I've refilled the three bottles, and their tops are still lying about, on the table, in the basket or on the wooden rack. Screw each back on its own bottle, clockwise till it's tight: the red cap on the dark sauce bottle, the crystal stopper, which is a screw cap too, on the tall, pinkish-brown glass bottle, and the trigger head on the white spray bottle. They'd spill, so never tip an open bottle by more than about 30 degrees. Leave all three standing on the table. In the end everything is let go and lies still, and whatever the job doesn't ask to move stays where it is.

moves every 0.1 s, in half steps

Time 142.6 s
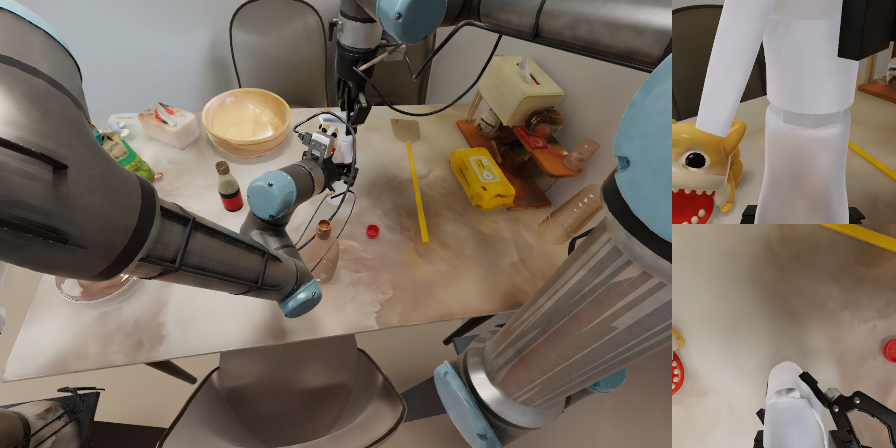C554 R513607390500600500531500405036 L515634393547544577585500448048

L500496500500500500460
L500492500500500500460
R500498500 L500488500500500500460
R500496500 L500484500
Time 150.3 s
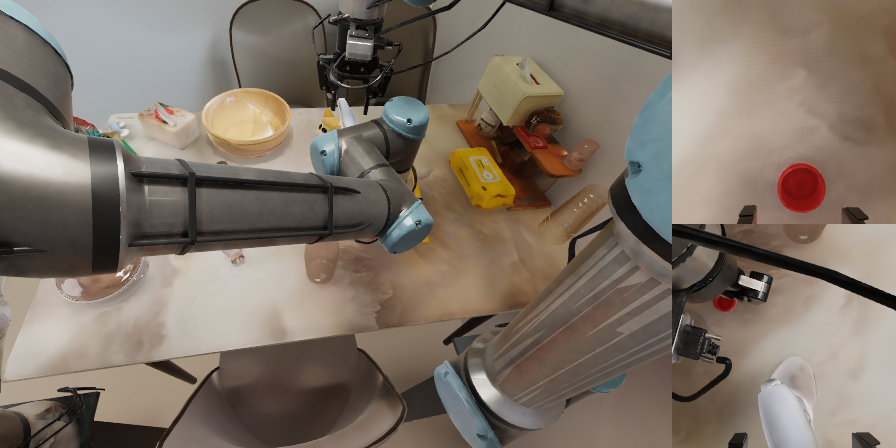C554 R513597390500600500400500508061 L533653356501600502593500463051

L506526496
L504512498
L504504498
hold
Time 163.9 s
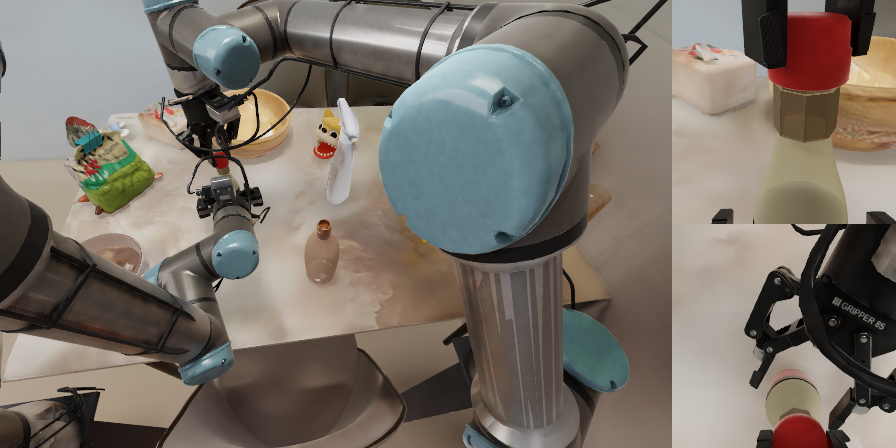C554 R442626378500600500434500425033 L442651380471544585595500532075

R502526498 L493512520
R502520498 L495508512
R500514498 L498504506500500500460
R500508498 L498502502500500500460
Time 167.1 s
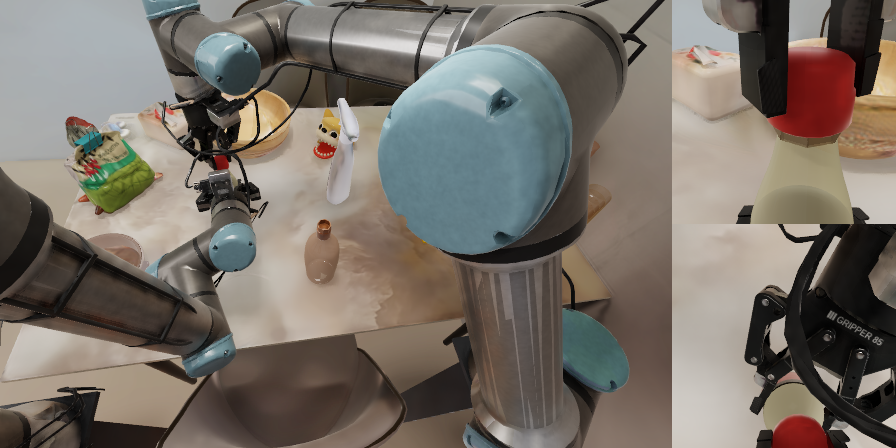C554 R442627378499600500435500424033 L442650382472544585595500532052

R502510502500468498490
R502510502500458498490
R502510502500452498490
R502510502500460498490
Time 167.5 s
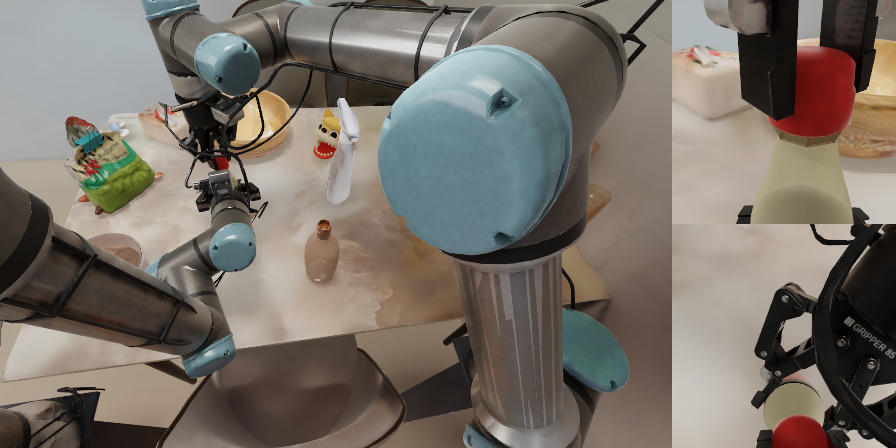C554 R442627378500600500448500415033 L441650382471544585595500532052

R502510502500470498490
R502510502500516498490
R502510502500558498490
R502510500500594500490
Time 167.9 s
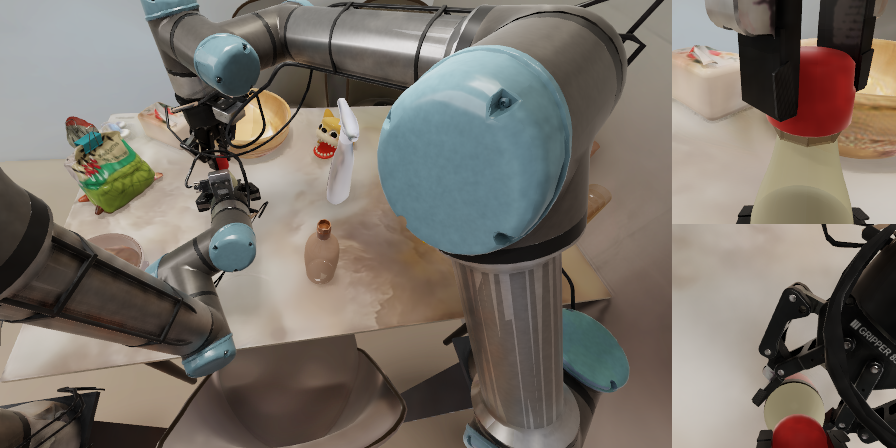C554 R442627378500600501447500415033 L441650382471544585595500532052

R502508500500616500490
R502508500498628500490
R504508500498634500490
R502508500498604498490
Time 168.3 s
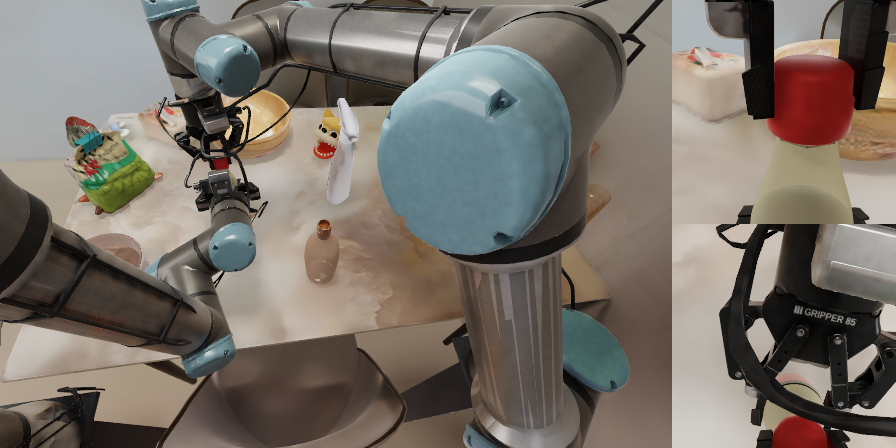C554 R442628378500600501412500452033 L441649382471544585595499532052

R502506500498572498490
R502504502500540498490
R502502502500520500490
R500502502500508500490
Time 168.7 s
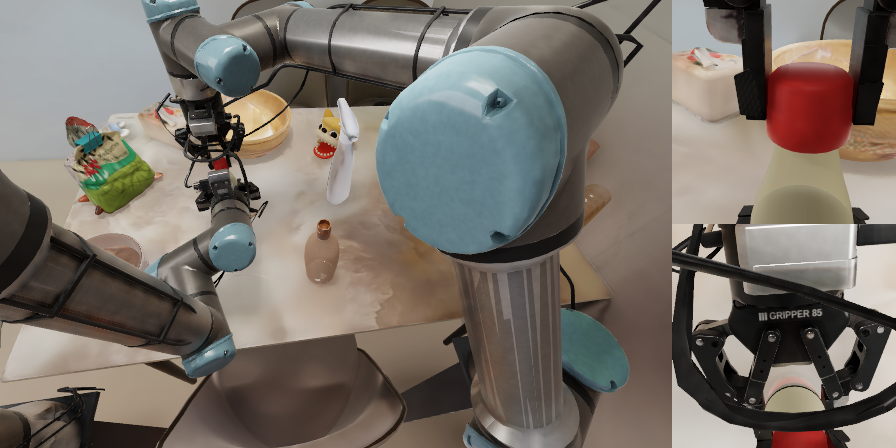C554 R442628378500600500404500474033 L441649382471544585595499532052

hold
hold
hold
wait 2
R500502502500534500490
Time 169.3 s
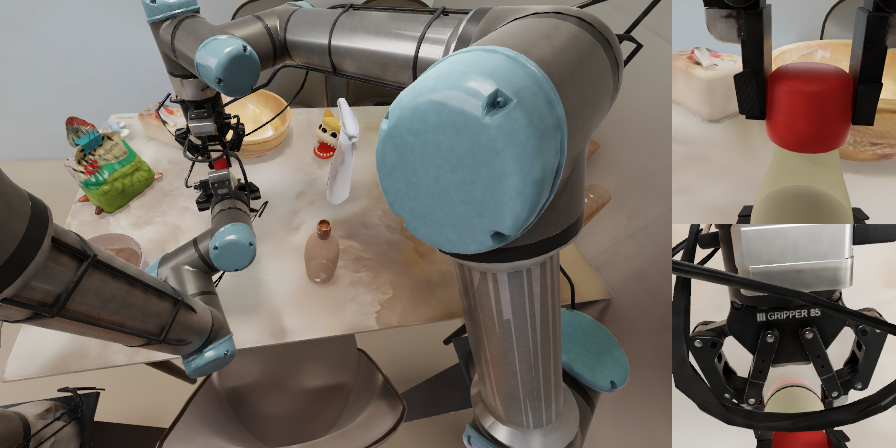C554 R442628378500600500403500475033 L442649382471544585595499532052

R500502502500566500490
R500502502500594500490
R500502502500614500490
R500502502500624500490
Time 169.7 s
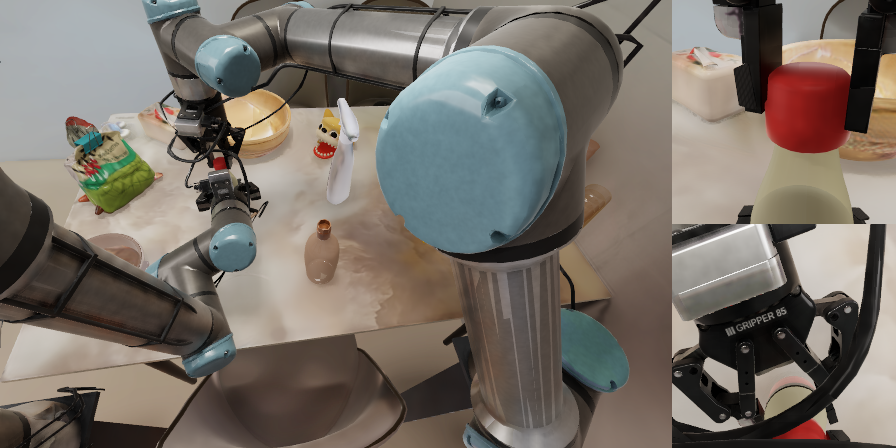C554 R442628378500600500400500509033 L442649382471544585595499532052

R500502502500628500490
R498502502500630500490
R498500502500632500490
R498500502500632500490
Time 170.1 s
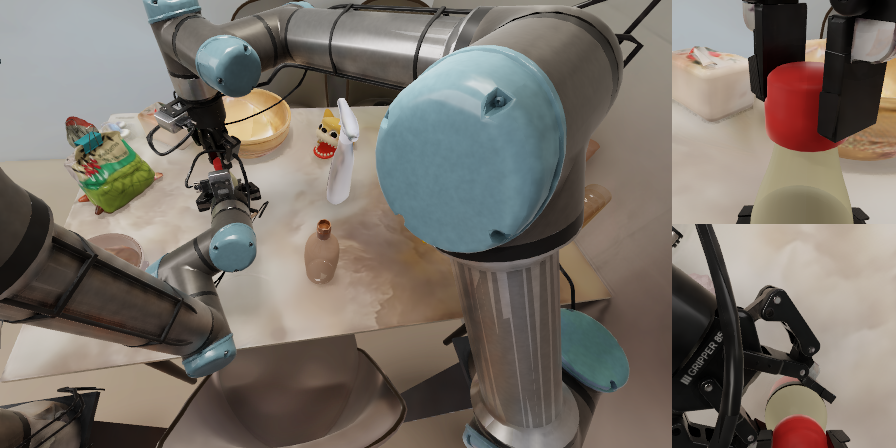C554 R442628378501600500419501559033 L442649382472544585595499532052

R498500502500632500490
R498500500500632500490
R498500500500632500490
R498500502500602500490
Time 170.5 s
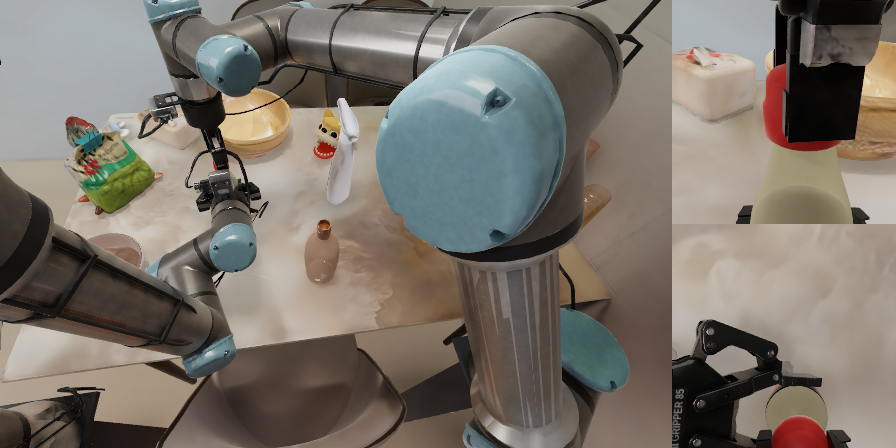C554 R442628378501600500462501593034 L442649382472544585595499532052

R500500502500570500490
R500500502500540502490
R500500502500520502490
R500500502500510502490
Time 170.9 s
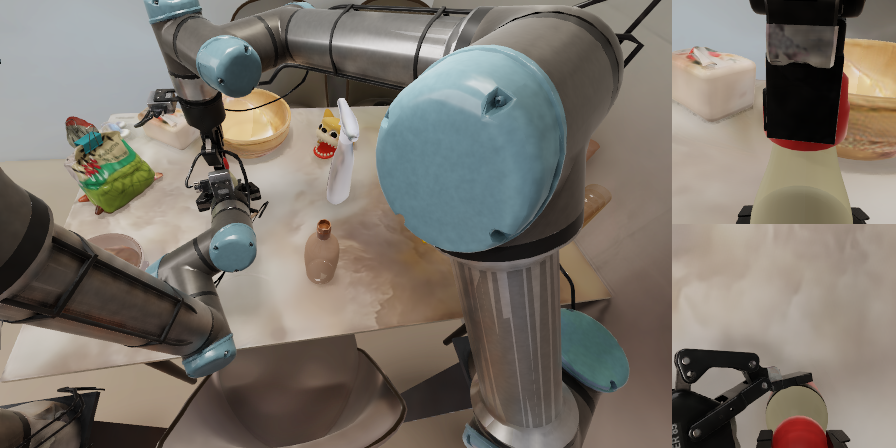C554 R442629378500600499484501599033 L442649382472544585595499532052

hold
hold
hold
hold
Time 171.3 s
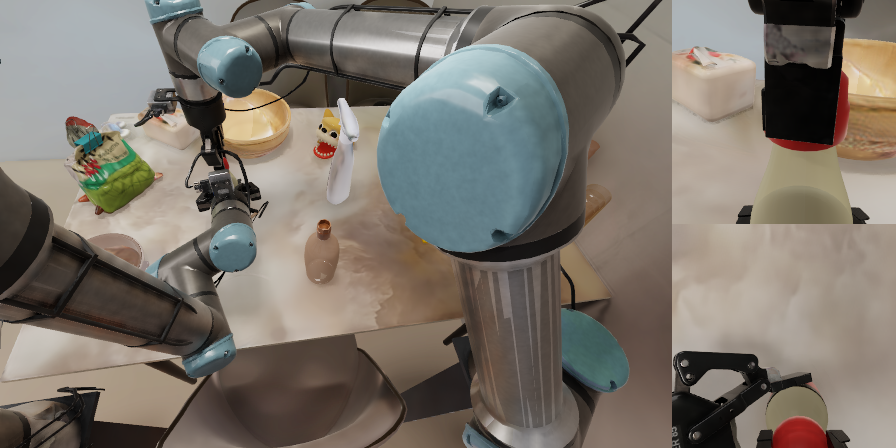C554 R442629378500600499485501599033 L442649382471544585595499532052

R500498502500500500523 L498504500
R500498502500500500523 L500510500
R500496502500500500523 L500514502
R500494502500500500523 L500518500
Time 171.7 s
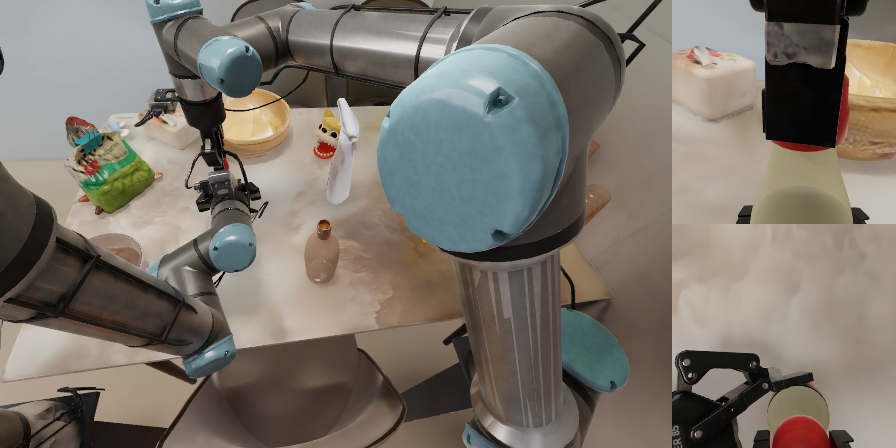C554 R442629377500600499485501599045 L442650382472544585595499532052

R500488504502500500519 L500518500
R500482504 L500514500
R498472504 L500510500500500502524
R498460504 L502508500500500502524
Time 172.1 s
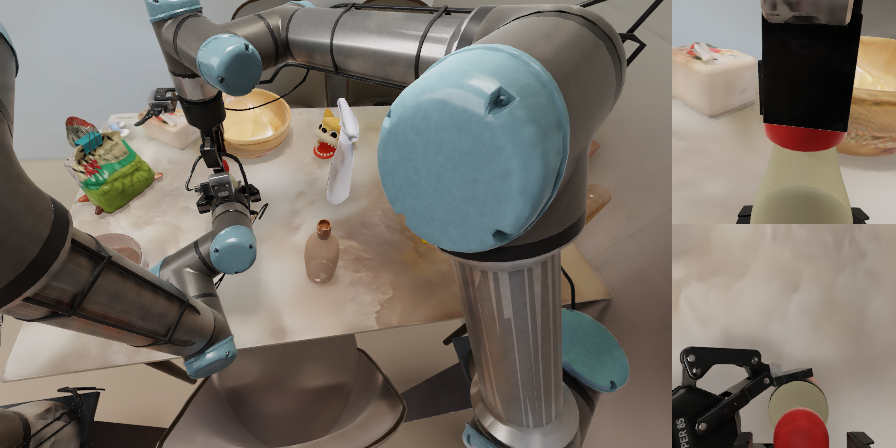C554 R443628377500600499485501599056 L441651382471544585595499532052

R500452502 L505500490500500502524
R502446500500498500500 L509494477498500502524
R517432489498496498500 L519480451498500500520
R529416480496494494500 L524466427
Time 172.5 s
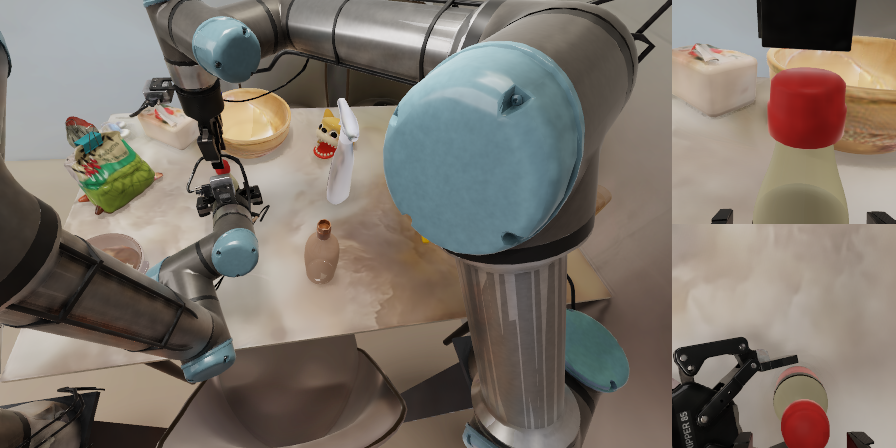C554 R443622377501600499485501599056 L442650380471544585595499533076

R552400463493490490500 L533454400494500496500
R571386450491486486500 L538448382488500495500
R593376437487482485500 L534456380473498485500
R608368426485480481500 L530466384459496480500
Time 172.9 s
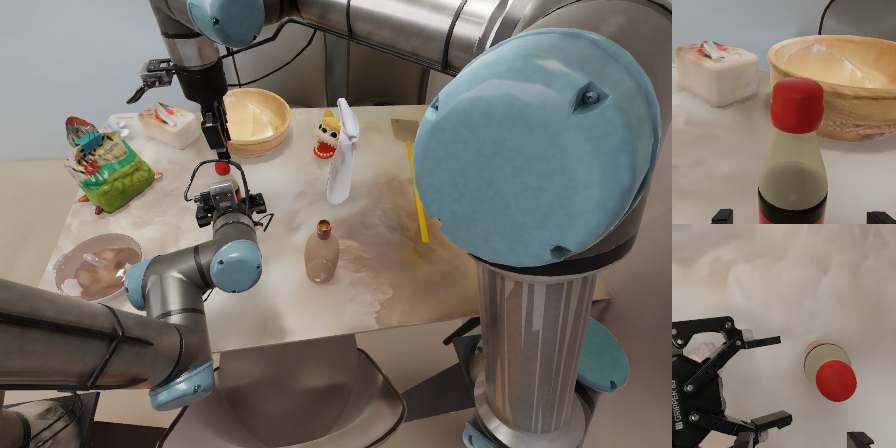C554 R451610371507600495480507598056 L447644367472549583594498533076

R618364418483478481510 L522480393440492471500
R623362413481478479510 L519490399426490464500
R623366413481478481510 L519494403416486459474
R622368415481478481510 L517498405407484455474
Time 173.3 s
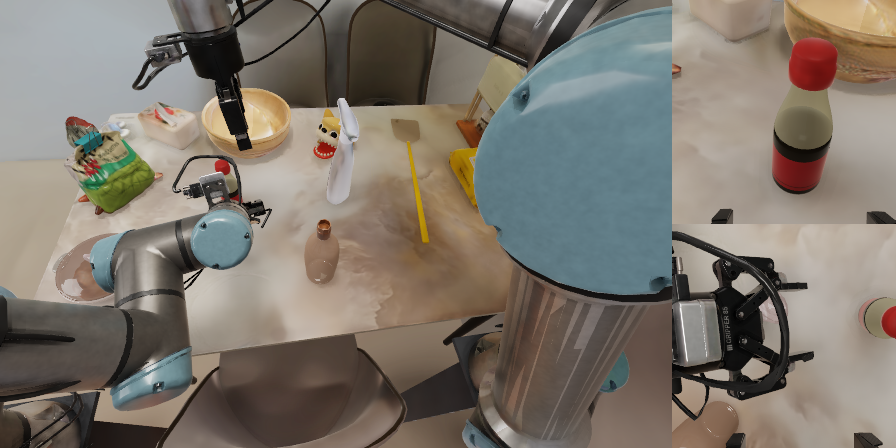C554 R465594360516598488472517595065 L449643355478573564592495538076

R620370417481478481500 L517498407408484457474
R618372418481478483500 L517496409408484459490
R620370415479478483500 L517500415412484461489
R621368413477478483500 L518506419414484463500
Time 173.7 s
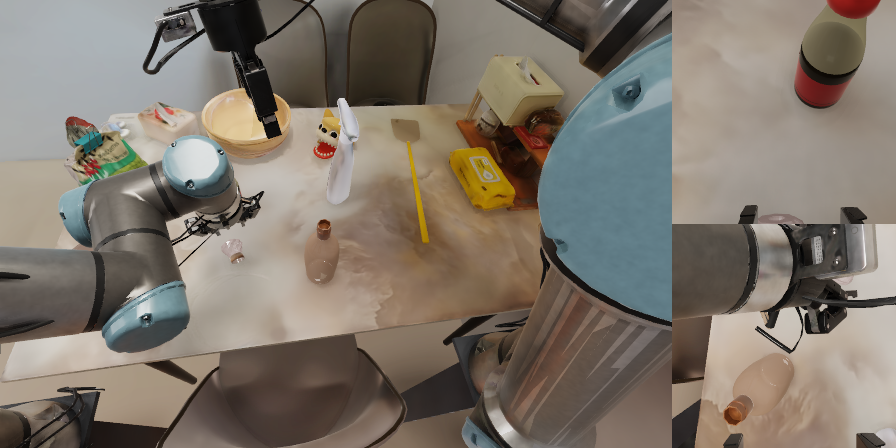C554 R480579350525595481465527590066 L451644345489595530589496546050

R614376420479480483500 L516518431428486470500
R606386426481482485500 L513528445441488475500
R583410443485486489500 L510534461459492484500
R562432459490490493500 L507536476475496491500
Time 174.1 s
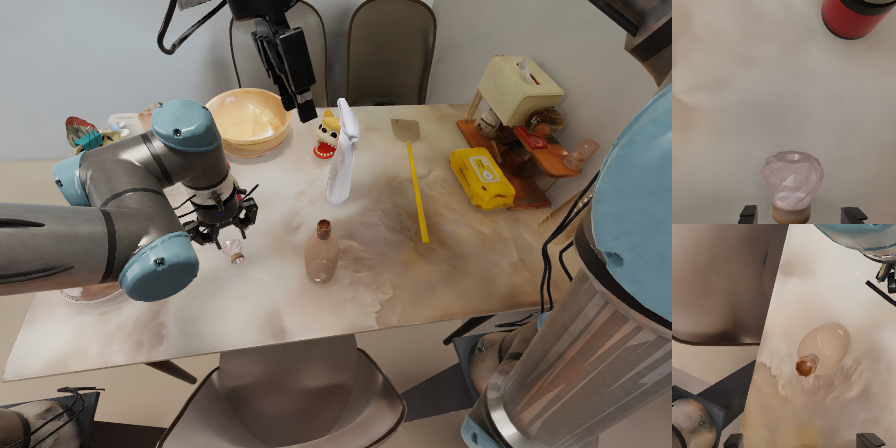C554 R492566341533591475461537584066 L453647338499600505586499551050

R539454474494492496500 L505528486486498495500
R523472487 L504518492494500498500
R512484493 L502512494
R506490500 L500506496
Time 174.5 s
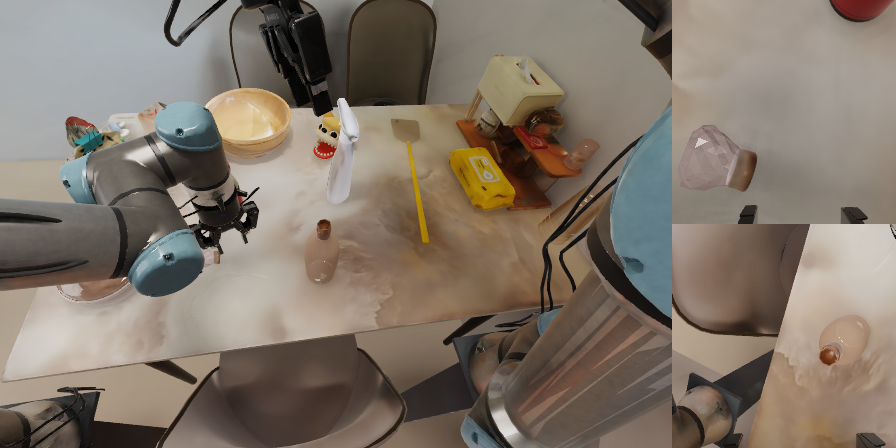C554 R496562338535590474459540582066 L453649337500600501585499552050

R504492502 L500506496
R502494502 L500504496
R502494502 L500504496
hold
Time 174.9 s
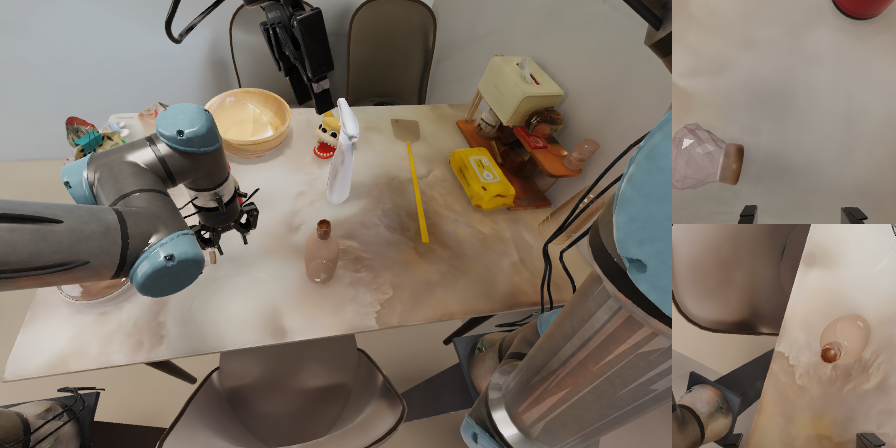C554 R496562338535590474459539582066 L453649337500600501585500552050

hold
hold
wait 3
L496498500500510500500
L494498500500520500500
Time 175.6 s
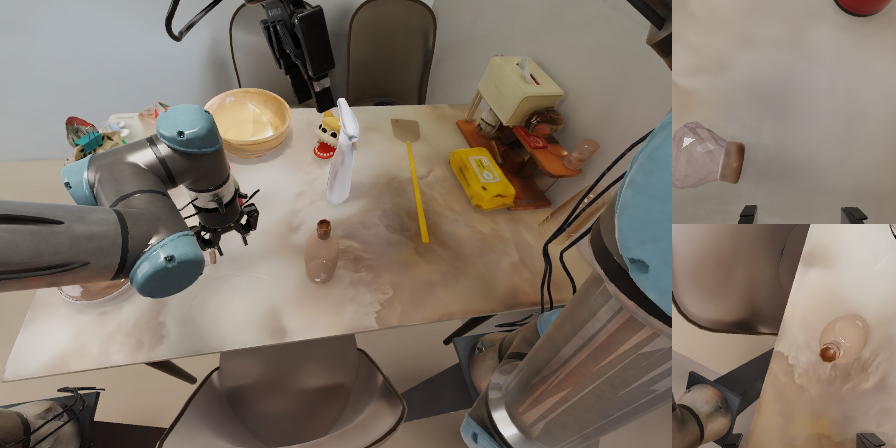C554 R496561338535590475459539582066 L453650336500600500586500551050

L484500501500552500500
L476500501500582500500
L466500500498616500500
L462500500498640500500
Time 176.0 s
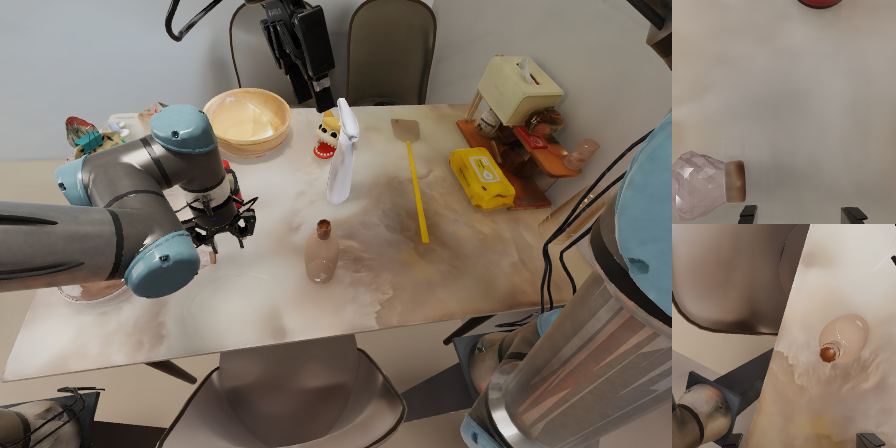C554 R496561338535590475459539582066 L451650336500600500597500522050

L456500498498660500500
L452500499500674498500
L450502499500676498500
L450504499500676498500
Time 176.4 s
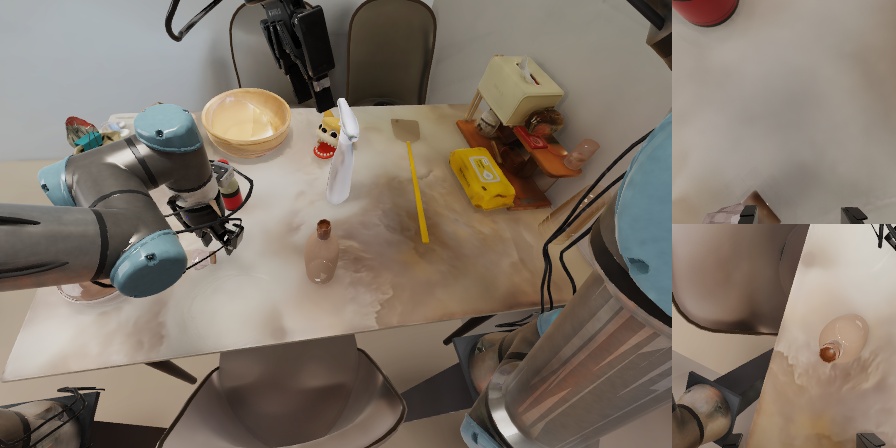C554 R496561338535590475459539582066 L445650336500600500591500458050

L454516498500662498500
L458530500500648500500
L468548500500612500500
L478562501500578500500
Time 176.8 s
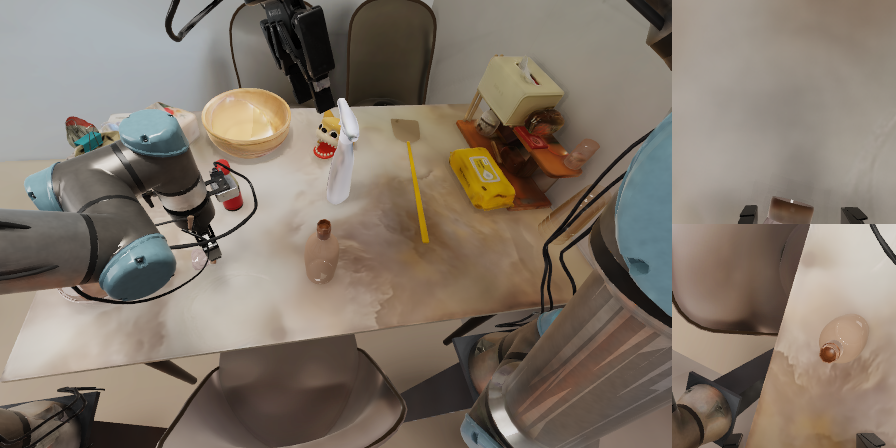C554 R496561338535590474459539582066 L441653336500600500550500414050

L486566501500546500500
L492566500500524500500
L496552500500512500500
L498538500
